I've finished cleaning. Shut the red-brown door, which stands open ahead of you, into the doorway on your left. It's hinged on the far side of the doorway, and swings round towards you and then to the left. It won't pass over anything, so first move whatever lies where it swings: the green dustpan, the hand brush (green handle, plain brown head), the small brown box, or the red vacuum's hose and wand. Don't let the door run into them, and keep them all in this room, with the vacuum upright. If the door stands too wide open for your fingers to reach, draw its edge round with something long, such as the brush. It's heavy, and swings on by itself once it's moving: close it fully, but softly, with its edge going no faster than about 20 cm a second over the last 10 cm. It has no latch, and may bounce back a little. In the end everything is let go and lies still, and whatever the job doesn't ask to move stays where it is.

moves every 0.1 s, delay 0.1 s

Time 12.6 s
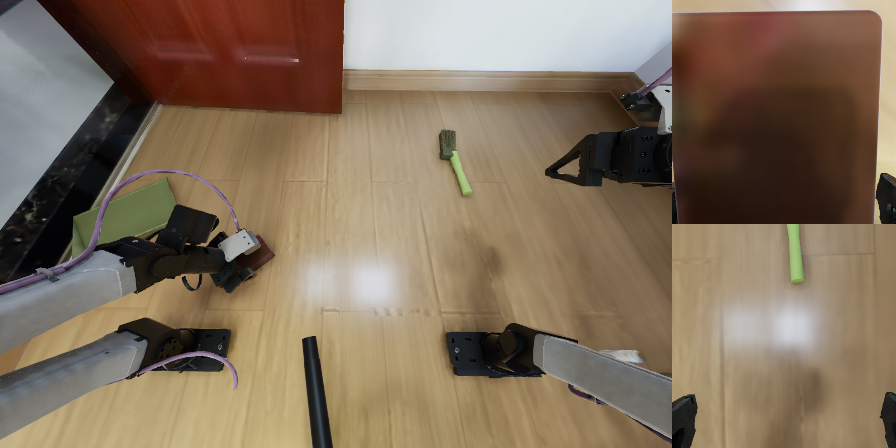C565 R602568306499589546600502498090 L440635284527594521564499423089

L500498502
L500498502
L500498502
L500498501
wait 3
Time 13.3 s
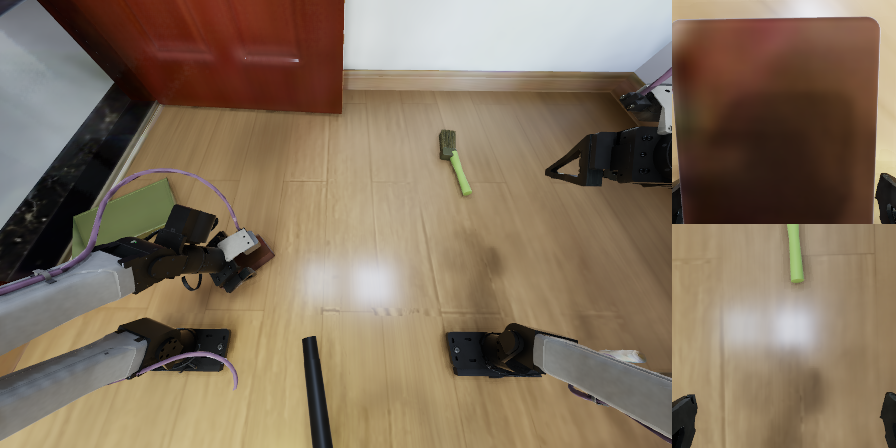C565 R602568306499589546600502498090 L440635284527594522564500423089

hold
R501506504502500500500 L500489500
R502512509503500500500 L500478500
R503519514506499500500 L500464501
R503520518509499500500 L499458500
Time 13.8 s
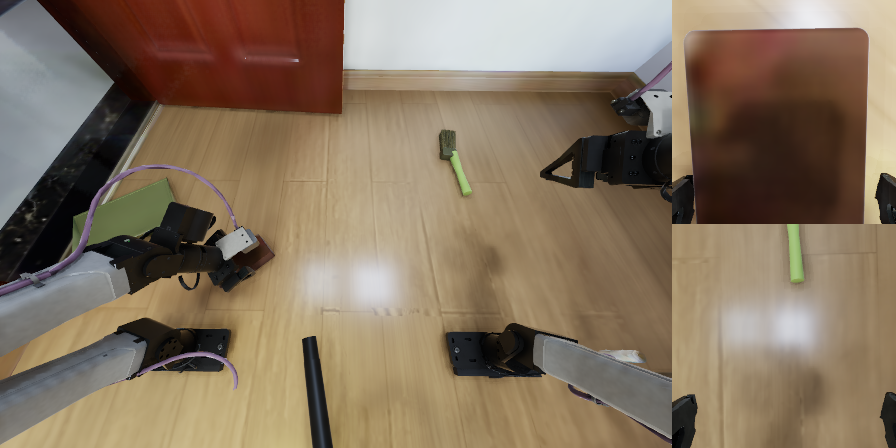C565 R602572307499589545600503498090 L441629286528593524564501423089

R503519521511499500493 L493459495497499502500
R503516525513498499493 L487462490495500502500
R504515527514498499493 L476469488494493502500
R504515527515498499500 L470475489495488501500
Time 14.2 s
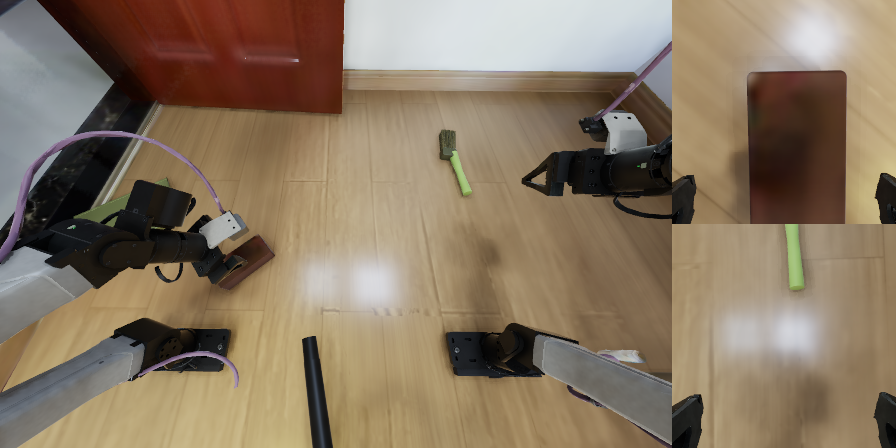C565 R603581311499587549600503498083 L439616288528592527565503424089

R504514527515497499495 L464484489496483501495
R504513528515497499500 L461490490497480500495
R504512528515497499495 L459494493499479500495
R503513528515497499500 L458496496500480499500
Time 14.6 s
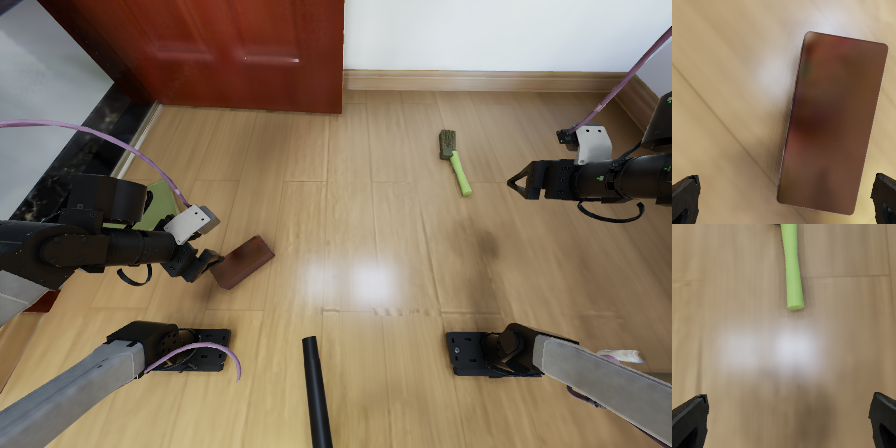C565 R604589317498583556600503499077 L427610287521592532579503439084

R503515528515497499495 L459498497500481499495
R504516529514497499500 L460499497500481498500
R504517530514497500495 L461499497501482498500
R505516530514497499500 L461498498502482498500
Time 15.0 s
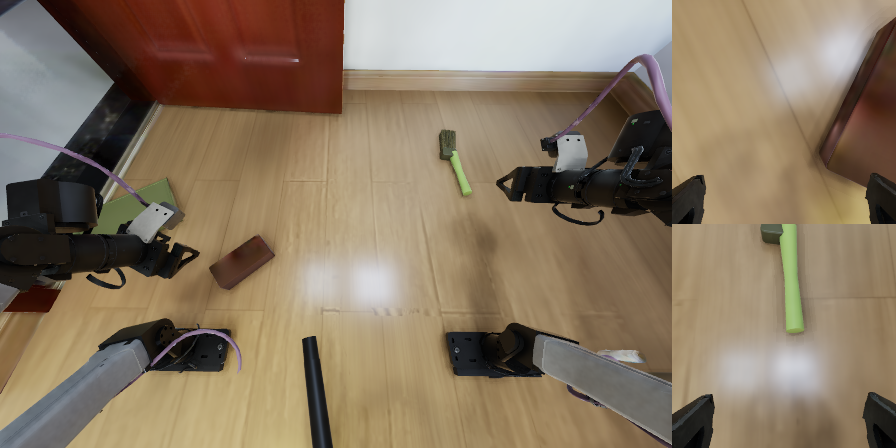C565 R605597322498577564600503500072 L413609287512592538592504461079

R504516529514497499500 L461498500502483498495
R504516529514497499500 L461497502503483499495
R504515529514497499494 L460496505504483499494
R504515528515497499494 L458494508505482500500
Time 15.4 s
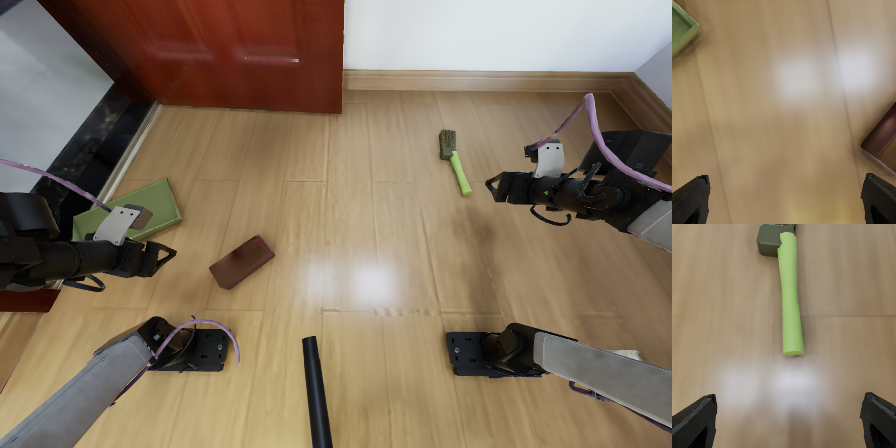C565 R606606329497572570600503501069 L399609286505591541599502483074

R504514528515497499494 L456493509505481500500
R504514528515498499500 L455493509505481500500
R503505522513498499500 L454493509505479499495
R502496515510498499500 L453493508506479499495
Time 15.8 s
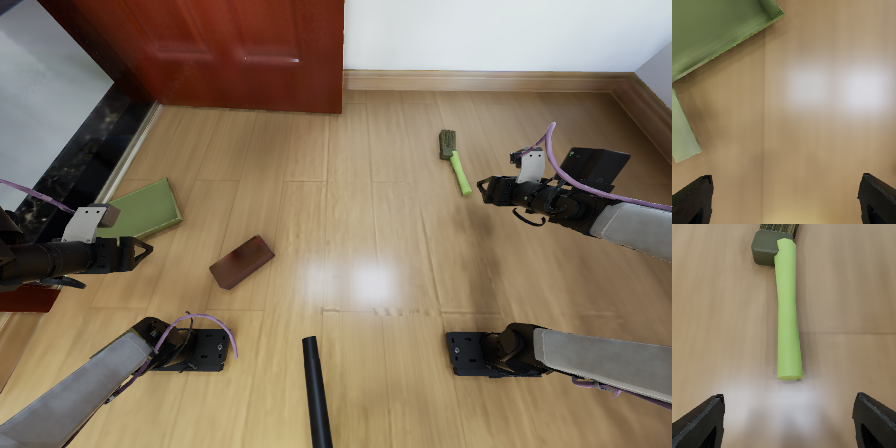C565 R608615335496566575600503503062 L386609287496590543600503504070

R501489510508498499500 L456494508506479499494
R500490507506499499500 L460494508505481500500
R500493505504499500500 L466494508505484500500
R499495503503499500500 L476495507504489500500
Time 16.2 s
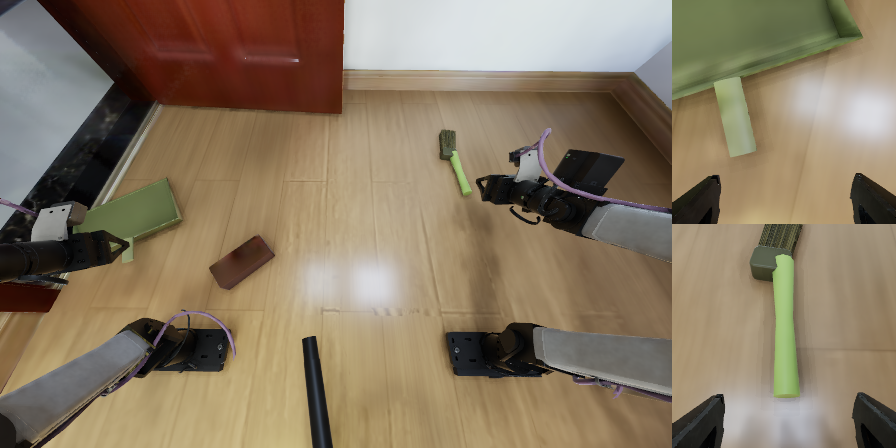C565 R608614337496561579600501504062 L373608288487588545597501525064

R499496502 L478496505503490500500
R500498501 L481497504502491500500
L480497504502491500500
L481497503502491500500
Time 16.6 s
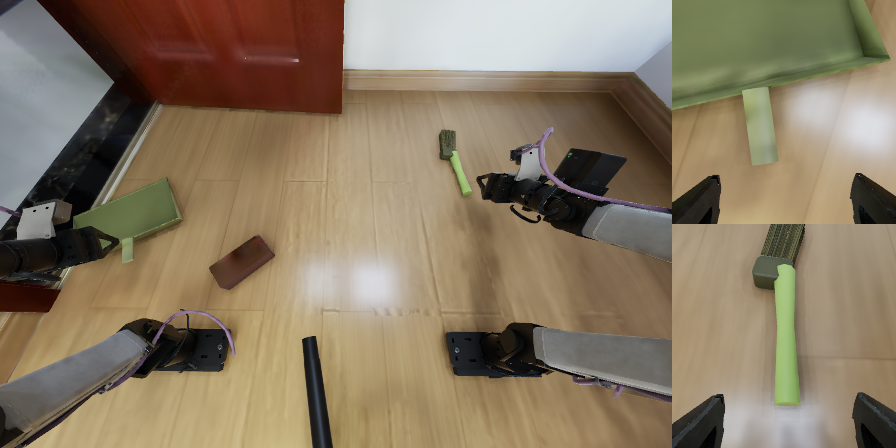C565 R608613338496560580600502504062 L369607289484588546595500532064

L482497503502492500500
L483498503501492501500
L483498503501492501500
L483498502501492501500
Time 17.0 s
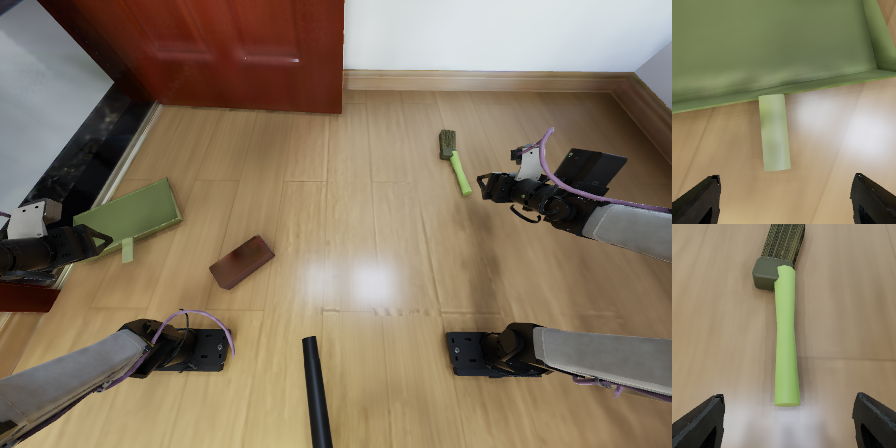C565 R608613338495560580600502504062 L365607290482587546593499538064

L485498502501494501500
L488498501500495501500
L491498501500496501500
L492499501500497501500
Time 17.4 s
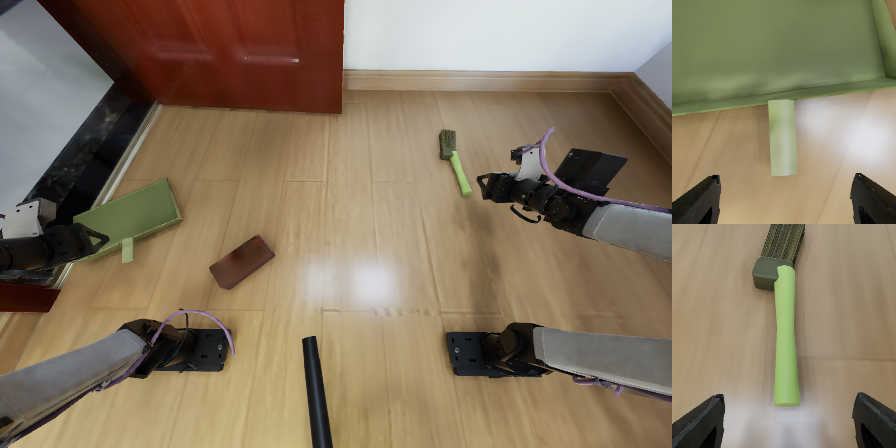C565 R608613338495560580600502504062 L363606290481587546592499540064

L492499501500497501500
L492499501500497501500
L493499501
L495499501
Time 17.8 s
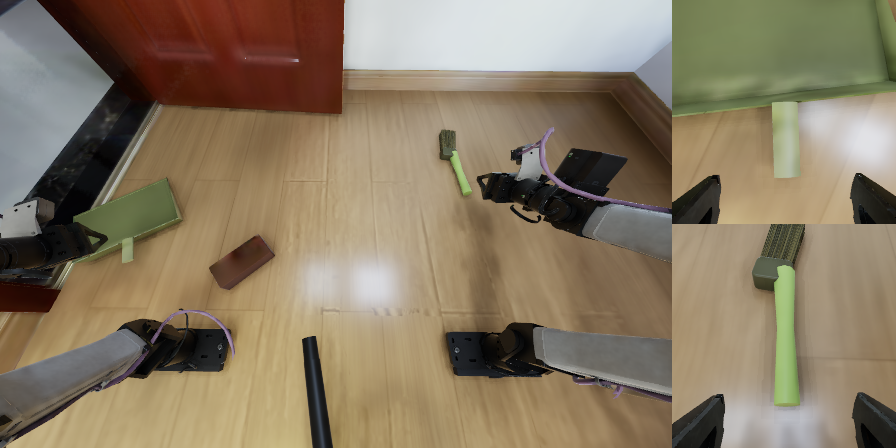C565 R608613338495560580600502504062 L362606290479587545591500542064

L498500500
hold
hold
hold
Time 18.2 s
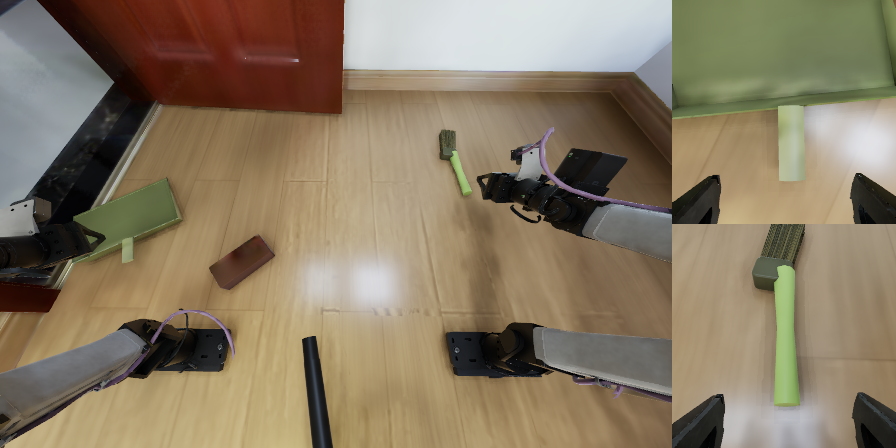C565 R608613338495560580600502504062 L361606290478586545590500543064

hold
R499511505 L501511501
R499521510 L501523503
R499532516 L503537504
R500538520501499500500 L505547504499499498500
R500522517 L503533504
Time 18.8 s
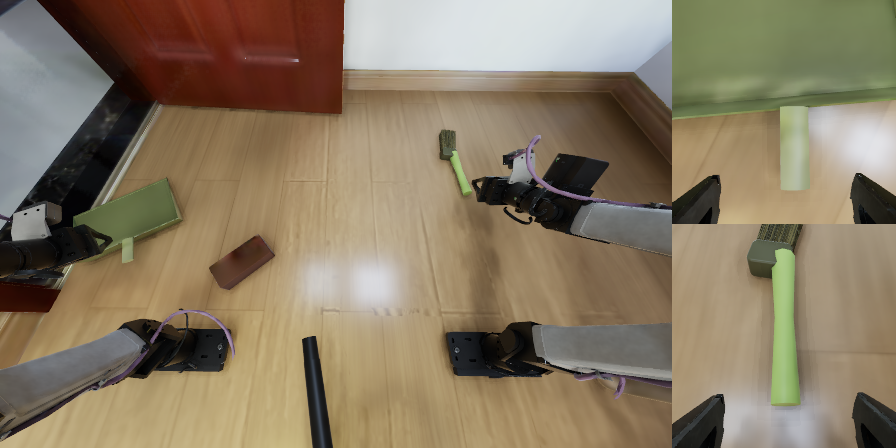C565 R608621340495562578600503504062 L361613290478587545590500544064

R499516518505500499500 L500527507
R498510519506499499500 L498522509502500503500
R497515519505499499500 L501527508
R497512515503499499500 L503522505
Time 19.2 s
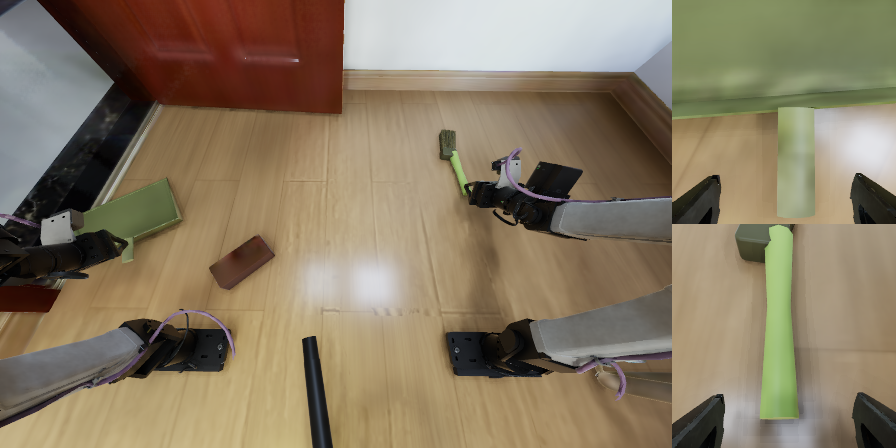C565 R609631343495563578600503505062 L361623292478587544589500545064

R497506516504500499500 L501518504
R498501517505500499500 L500514504
R498503517505500499500 L503517503
R498504515504500499500 L505517502
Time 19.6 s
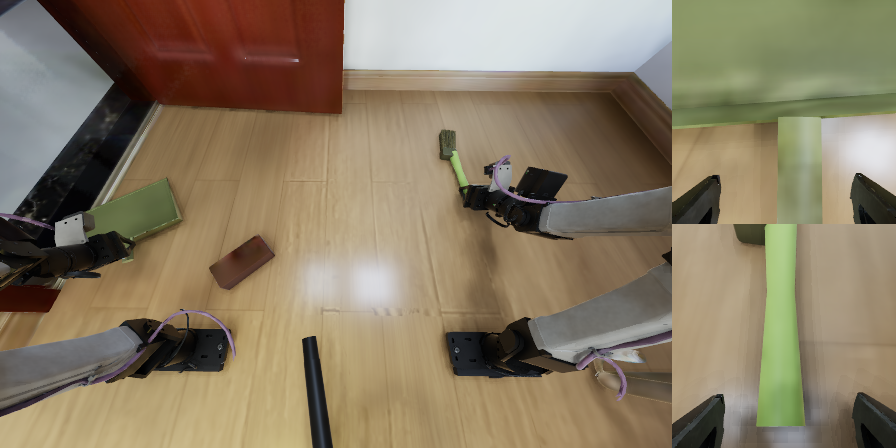C565 R609635344494562578600503505062 L360627293477586545589500545064

R498502515504500499500 L505516502
R498501515504500499500 L505515502
R499501516504501499500 L506515502
R499502515504501499500 L506515501
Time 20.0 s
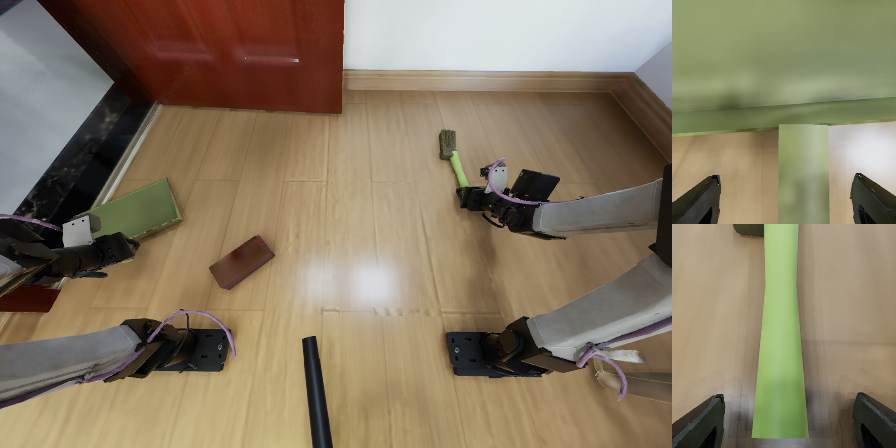C565 R608638345494562578600502506062 L359630294476586545589501545064

R499500513503501499500 L507512500
R499497512503501499500 L507509499
R499495511503501499500 L507507499
R498495511503501500500 L508507498
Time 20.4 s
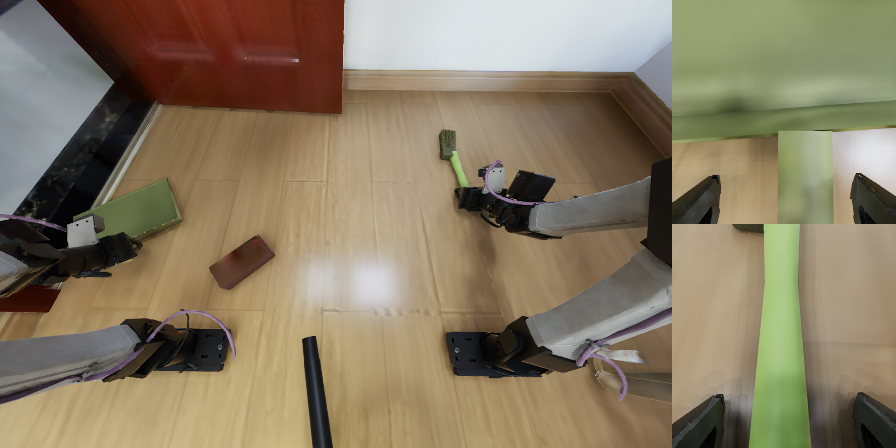C565 R608639346494562578600502506062 L359631295476586546589501546064

R498495510 L508507498498502498500
R498496510 L508506498498501498500
R499497508 L505504498
R500499505 L504503498
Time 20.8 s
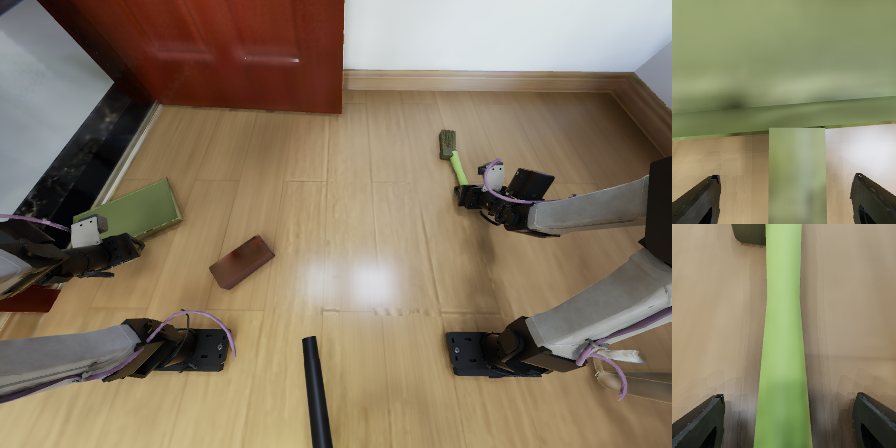C565 R608638348494560580600502506062 L360632295477586545590501545064

L502502498
hold
hold
hold
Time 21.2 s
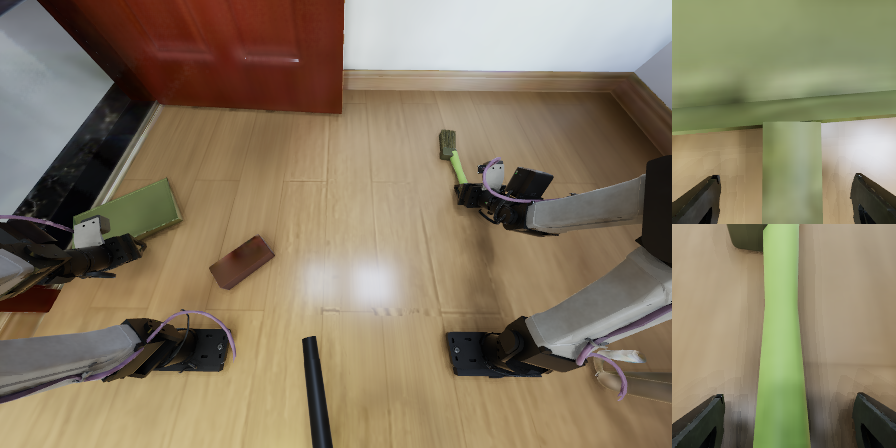C565 R608638349495560580600502505062 L361633294477587545590500544064

R499500500500499500460 L500500500500500499460
R500500500500499500460 L500500499500500499460
R500500499500499500460 L500500500500500499460
R500500499500500499477 L500499500500500500475
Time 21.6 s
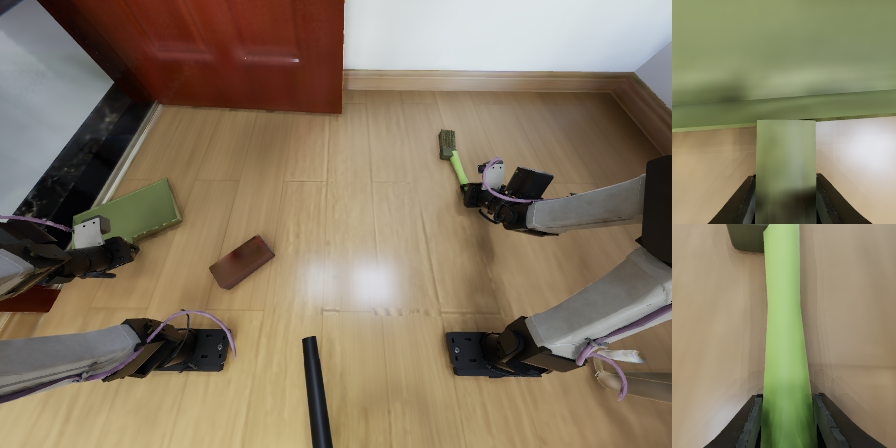C565 R608638349495560580600502505024 L361633294478587544590500544025

R500500499500500499478 L500499500500500500476
R500500499500500499478 L500499500500500500476
R500500499500500500478 L500499500500500500476
R499489500 L500488500500503500490
R499478500 L500476500500505500490
R496464503 L501463501501508500490
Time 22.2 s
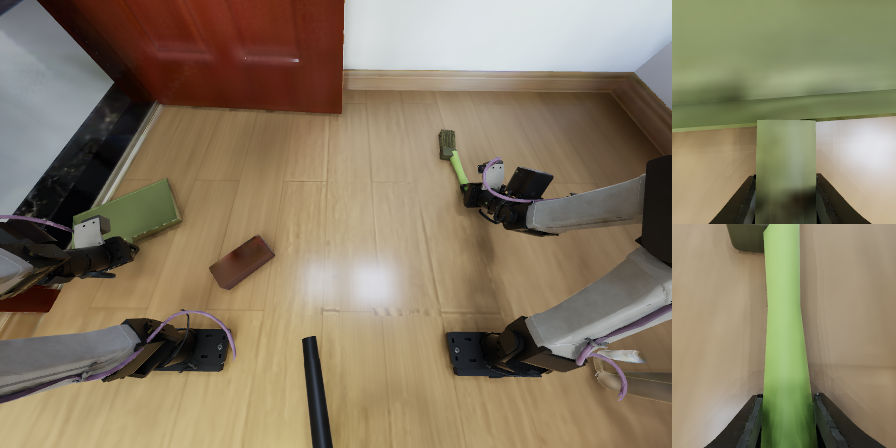C565 R608637348495560580600502505023 L361632294479588543590500544024

R494452506 L501452502502511501490
R489445514 L501445504503513502490
R486445519504499500490 L504444505504514502490
R480453523505497501490 L517450504503516501490
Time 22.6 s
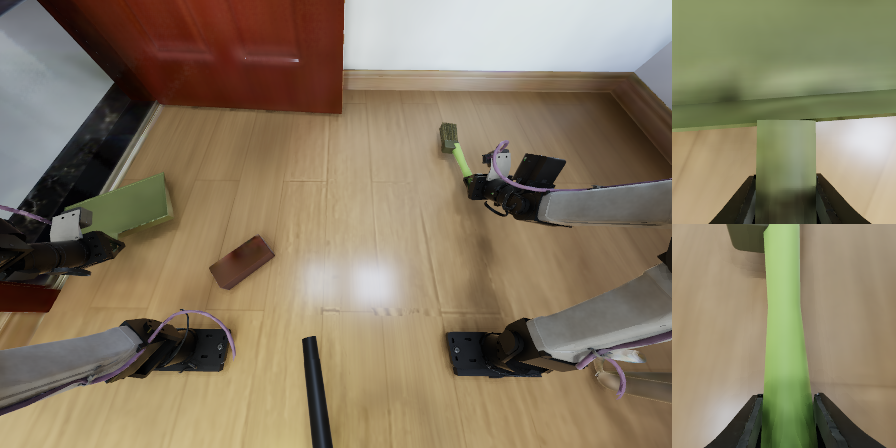C565 R606627351495561579600501506023 L361621294482588544593500538024

R477461524505495502490 L527455503503517500490
R474469527506494502490 L538466503502517500490
R472472530507494503490 L544473505503517501490
R469480533507494503490 L548481507504516501490
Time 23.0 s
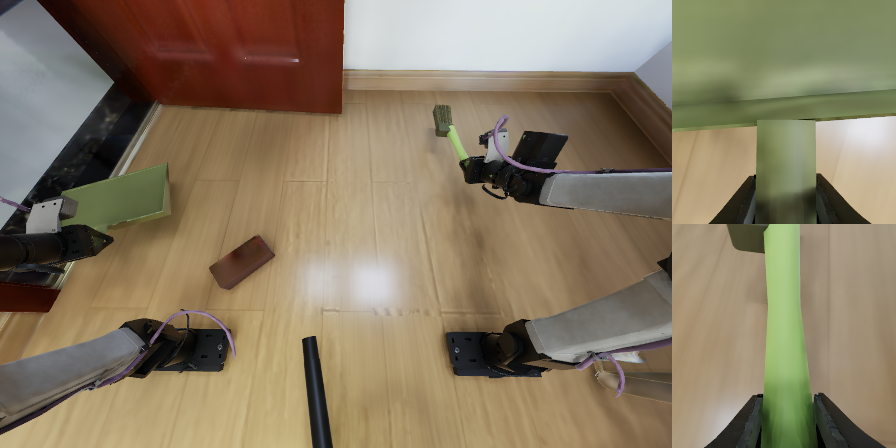C565 R598618359490558581599501512023 L368610293489588545597499525024

R468488533506494503490 L548487506504514501490
R468491534506494503490 L548494504503512500490
R469488535508494503490 L547496504503511500490
R469483537509494503490 L545495504503509501490
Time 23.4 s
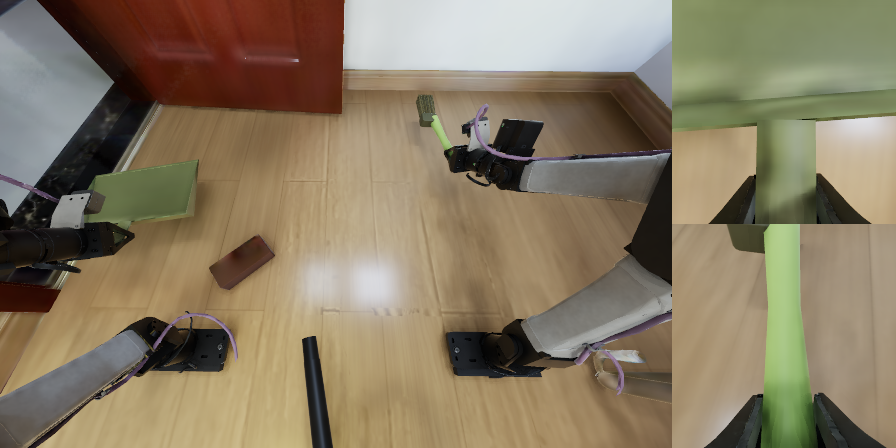C565 R587619369482556581598502520023 L385607294498588547600499507024

R469480538510494503490 L543495504503508501490
R468479539511494504490 L541494504503507501490
R467479539511494504490 L539495504503507501490
R467481538511494504490 L539496504503506501490
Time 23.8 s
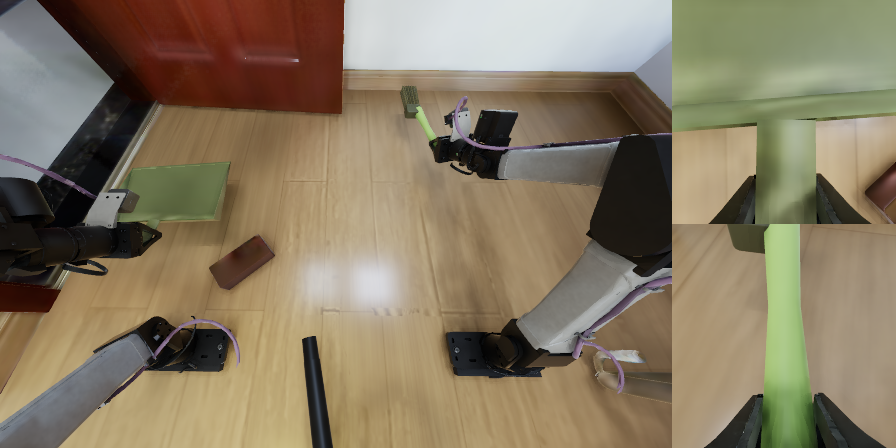C565 R578618379477552582597502525023 L399607295503588547600498496024

R467481537511493504490 L539496504503506501490
R466480537511493504490 L539496504504505501490
R466479537511492504490 L538495505504505501490
R465479537511492504490 L538495506504504501490
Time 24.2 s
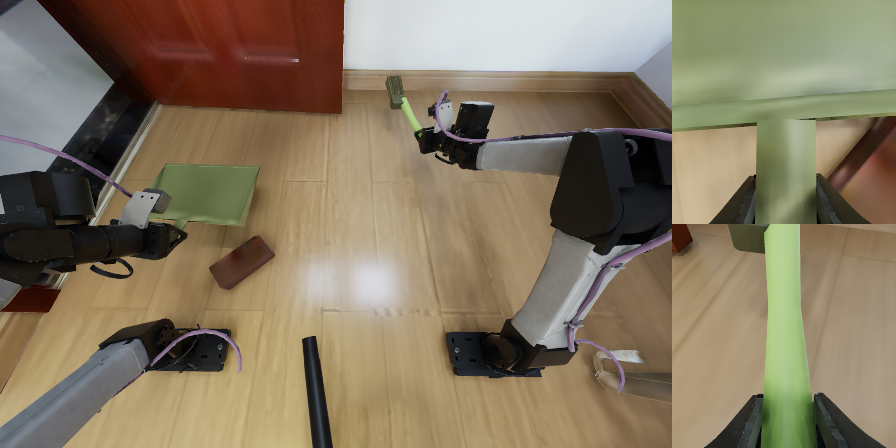C565 R569618389471547583595502531023 L414607294509588546599498484024

R465481536510492504490 L537494508505504501490
R465484534509492504490 L538494509506504501490
R465487532507491504490 L537493511506503500490
R468489528506492504490 L539493513506504500490
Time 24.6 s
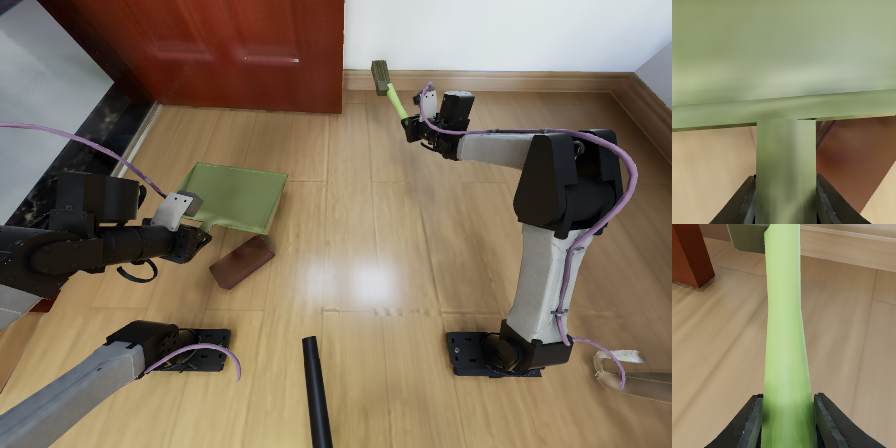C565 R558616401465539585592501538023 L428608293514589543596499472024

R472490525505493503490 L540492515507504499490
R475491521504494503490 L541488517508504499490
R476492521504494503490 L543484520510504498490
R476492521504494503490 L545482522511504497490
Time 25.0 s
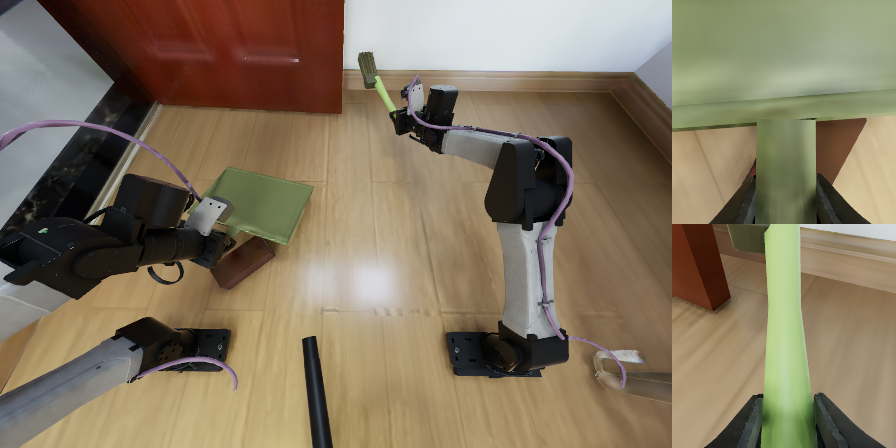C565 R550616410459535584590501543023 L441610291516591538593499462024

R476493520504494503490 L546482522511504496490
R483494512502496502490 L547483521510505496490
R489494504501497502490 L548483521509505495490
R495493500 L549483520509506495490
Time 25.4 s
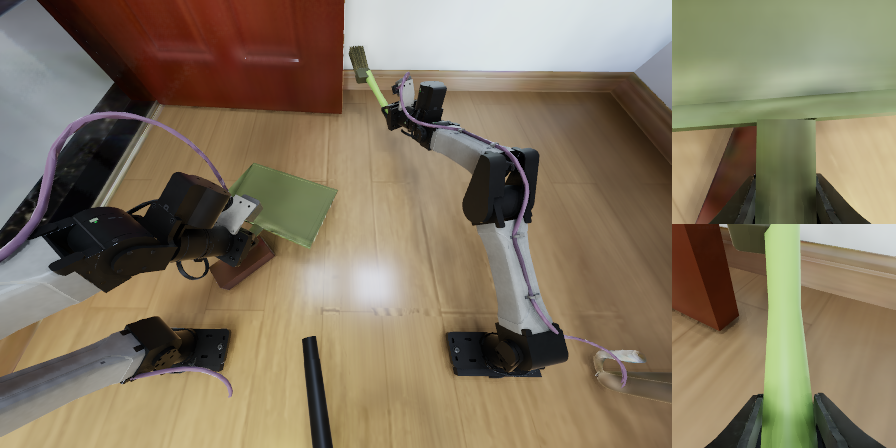C565 R544617416456532584588501547023 L455610292520591537588500453024

R497490501502498502490 L550483519509506495490
R498488502503498502490 L552484518509507495490
R498487502503498502490 L552484517509507495490
R498488502503499502490 L550492517509509494490
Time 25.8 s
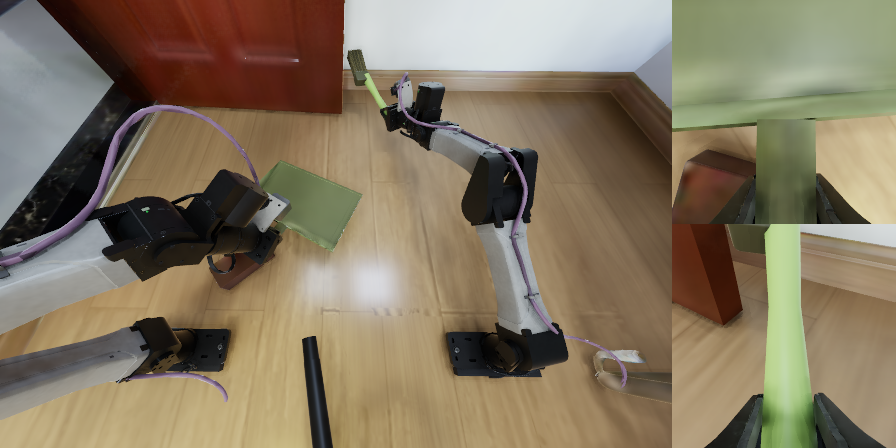C565 R544617416455533583588501548023 L471610293524591535583500444024

R499492501 L548500516508510494490
R500496501 L544505516508511494490
R500496501 L538513514507512494490
R501496501 L533517514508513493490
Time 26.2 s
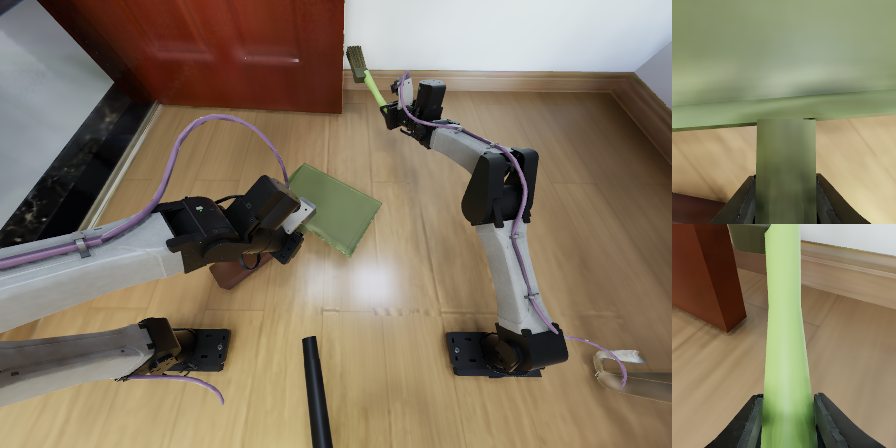C565 R543616416454532583588502548023 L479615294526591532578500437024

R501496501 L528519513508513493490
R501497501 L521515510507511494490
L517513509506510494490
L516509510507509493490
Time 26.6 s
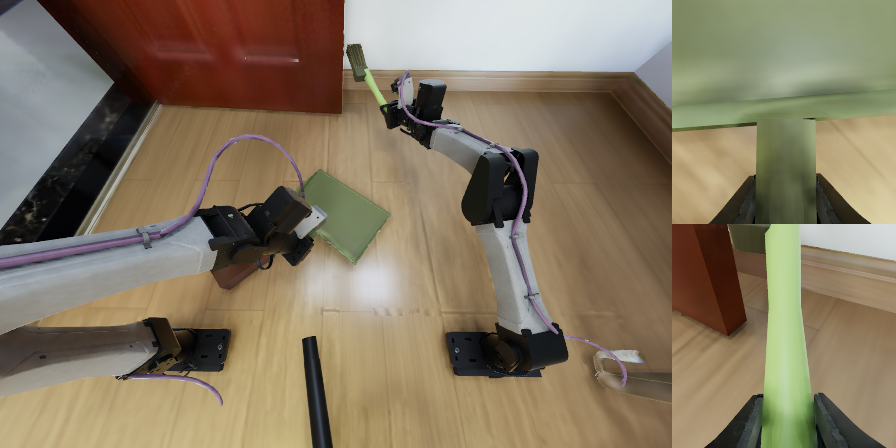C565 R543615416454531583588502548023 L483624295530591530571500430024

L514510510507508494490
L512509509506507495490
L511505509506505495490
L510502510506504494490
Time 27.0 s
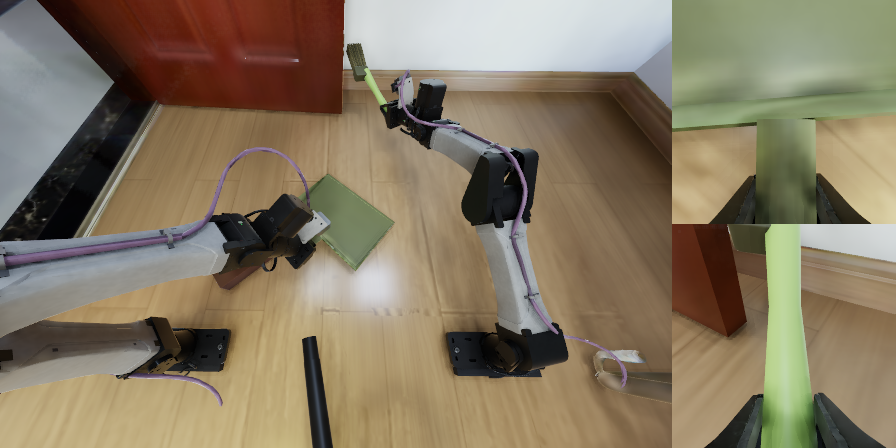C565 R543615416454531583588502548023 L485630295533590529566500425024

L508503509505503495490
L507504509505503496490
L507505508504502497490
L505506507504502497490
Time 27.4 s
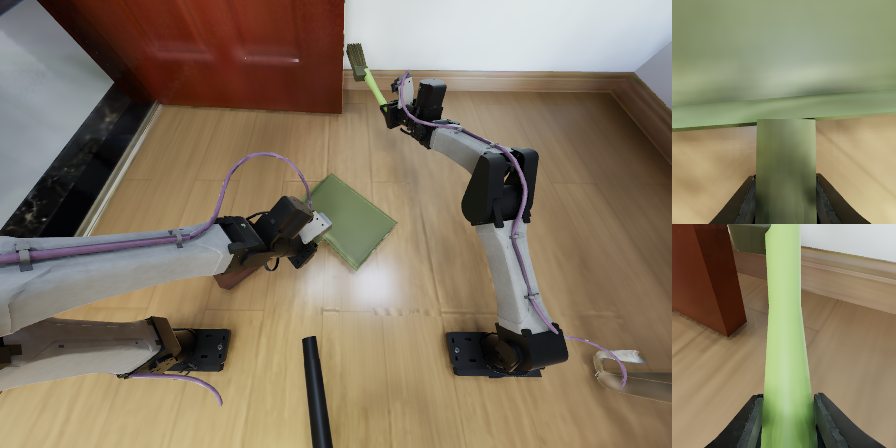C565 R543615416454531583588502548023 L486631295536588530565499424024

L504504506503502498490
L502502505503502498508
L501501504503502499500
L501501504503501499500
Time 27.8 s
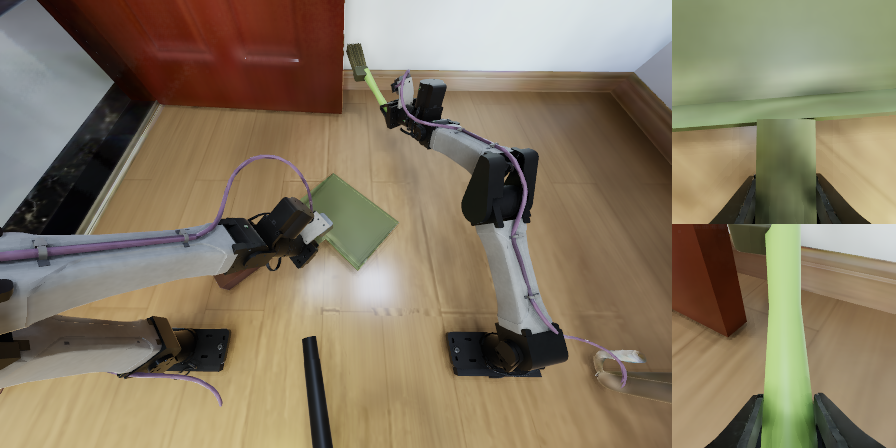C565 R543615416454531583588502548023 L487632296537588530565499424025

L501500504503501499500
L501500504503501499500
L501500504503501500536
L501499504502501500536
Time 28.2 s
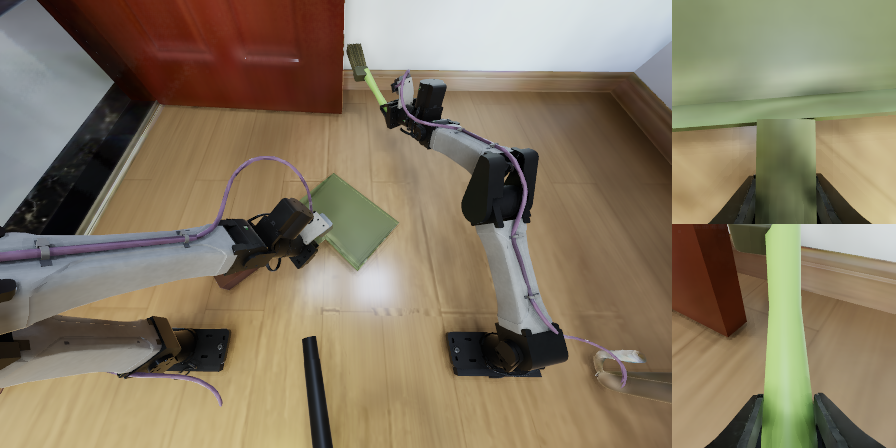C565 R543615416454531583588502548023 L487633296538587531564499423032

L501499503501500500521
hold
hold
hold
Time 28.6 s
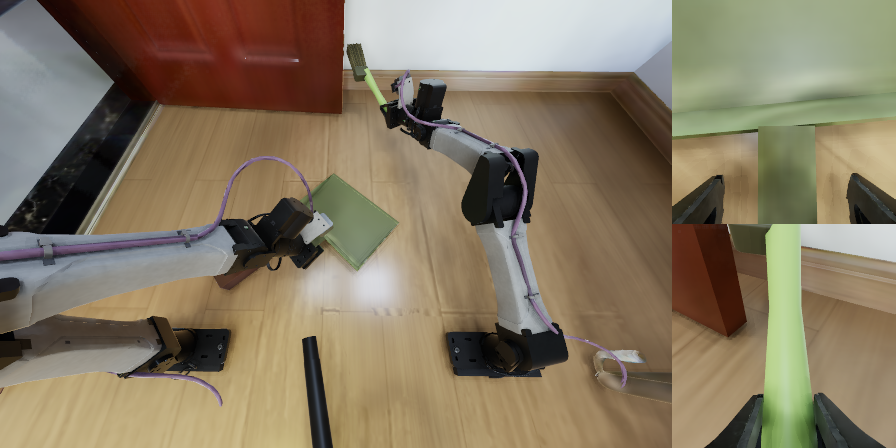C565 R543615416454531583588502548023 L487633296538587531564500423060

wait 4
R492500498500499500490 L500488500
R484500496500497500490 L500477500
R480500494500495500490 L500464500
R476500492500492500490 L499452499
R474500488500489500490 L494447498
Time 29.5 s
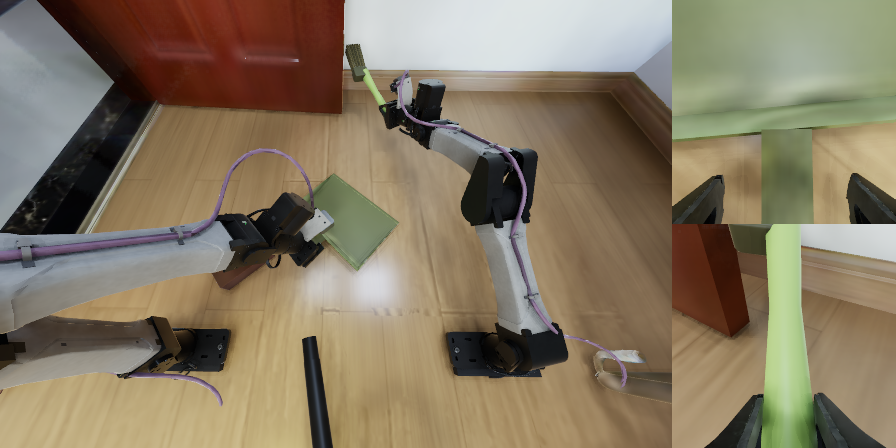C565 R541615416453531583587502549023 L488628297538587531564500423060

R475500485500486500490 L489450495
R479501483500486499490 L480456491502498502495
R480501481500484499490 L476459488505497504495
R481499481500481499490 L471461487509495505490
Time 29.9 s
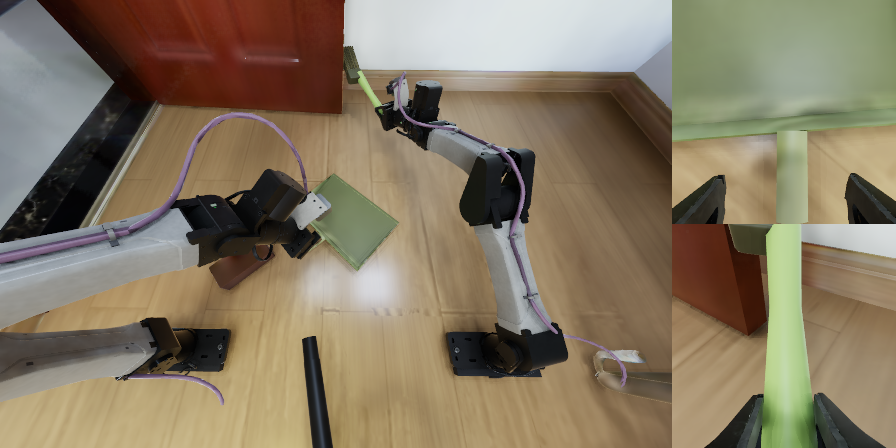C565 R539617414448531580584503554023 L486613298539585535565501424057

R480491482501479500490 L469461489512494505493
R478487482502478500490 L467463489513494505490
R475487481502477500490 L464467488513493505493
R472488478502476501490 L461472488512492506490
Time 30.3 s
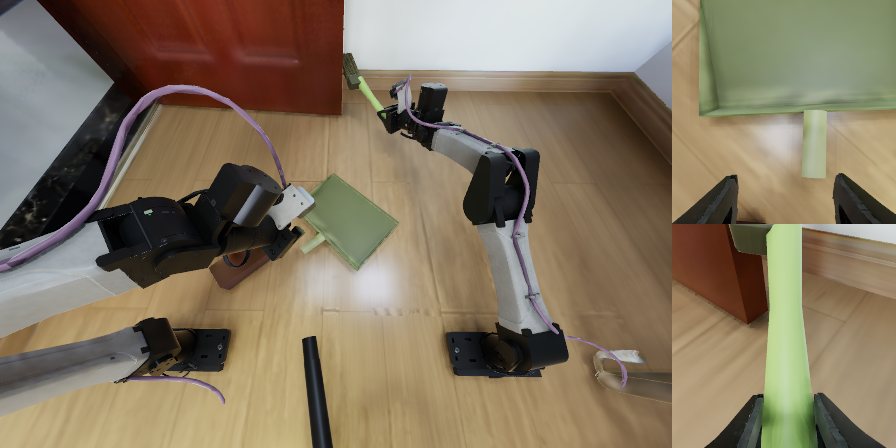C565 R541618413443533576581503559023 L479600296535581547568512428045

R470491475502475501490 L460475487512492507493
R470493470502472501490 L460475488512492507490
R471493466502469501490 L460475488512491506494
R469493462502467502490 L459475488512491506491
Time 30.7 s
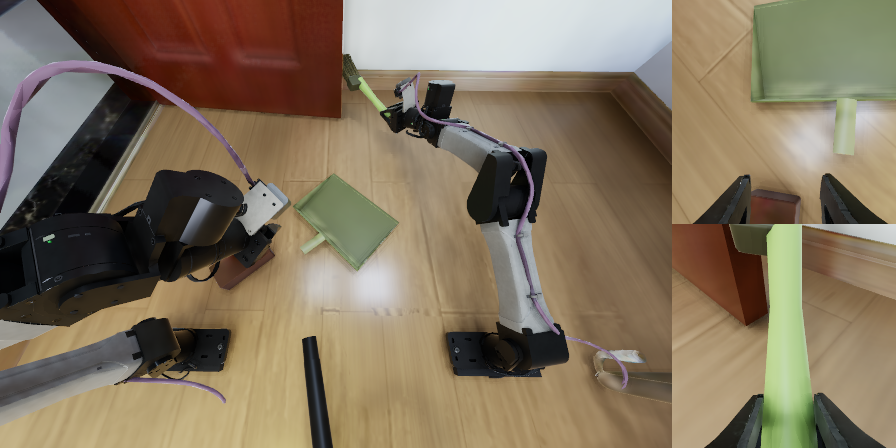C565 R543617411436533570575503567023 L468588293528573562572526436031

R468492457502466502490 L459475489512491506493
R465491455501465503490 L459475489512491506490
R463491453501465503490 L459474490513491506493
R460489450500466503490 L460471490513491506490
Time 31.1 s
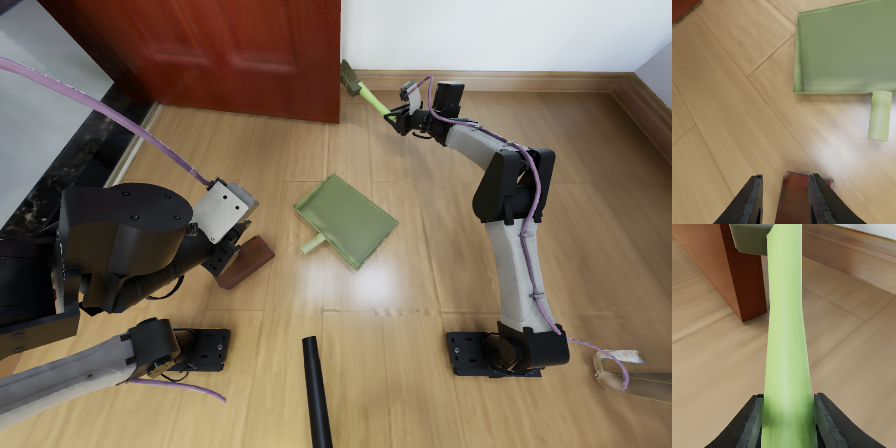C565 R545618407428533561565502576023 L458580289521566572575536445019

R458487447500467503490 L460468491514491505493
R455484442500470504490 L460466492515491505492
R454481437500473504490 L460465492515490504495
R456480446502476505490 L470475494511492503491
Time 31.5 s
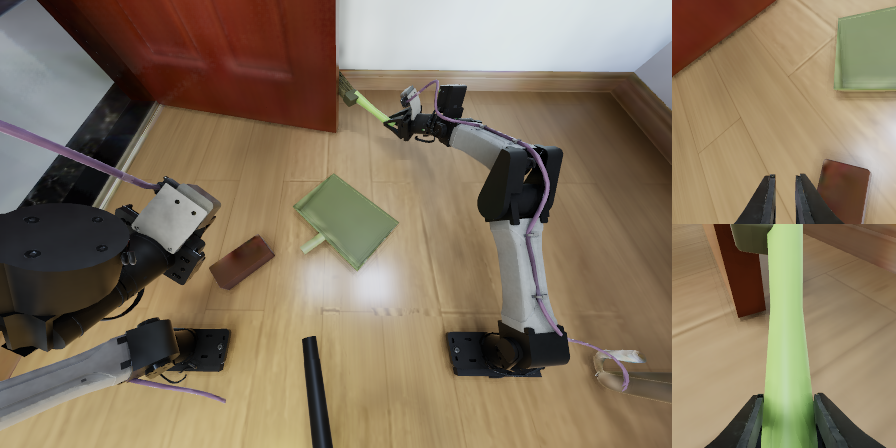C565 R544619399421535551555504583023 L448571287513556582577547456006

R453477445504479505490 L473478495510493503494
R451478443504483504490 L473479495509493503500
R455477441504487504490 L473477494510494502500
R456472443504489503490 L478481495508495501500
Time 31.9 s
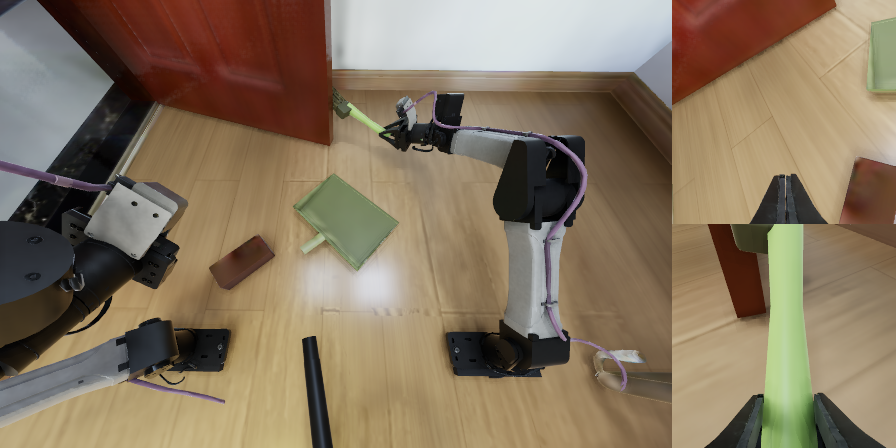C565 R538619388418535545550506586023 L443566286508550586577552462000

R457472445505491502490 L484488497505496500500
R461473450505493502490 L490494498503497500500
R463474452505495501490 L494496499
R466475455504497501490 L495496499
